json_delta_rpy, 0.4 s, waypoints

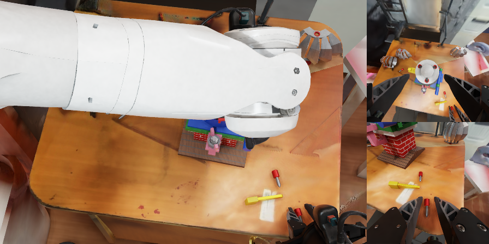R 296 -196 10, 69 15 -71, 21 -98 -1, 29. L 450 -57 252, 50 1 -87, 0 -100 -1, 81. Camera 95 19 924, 39 -1 -92, -2 -100 0

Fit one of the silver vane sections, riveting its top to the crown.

{"right": {"position": {"x": 1.1, "y": 0.0, "z": -0.1}, "rotation": {"roll": 0.0, "pitch": 0.1, "yaw": 0.0}, "grip": 0.00}, "left": {"position": {"x": 0.2, "y": 0.1, "z": 0.1}, "rotation": {"roll": -0.1, "pitch": -0.5, "yaw": -0.6}, "grip": 0.99}}
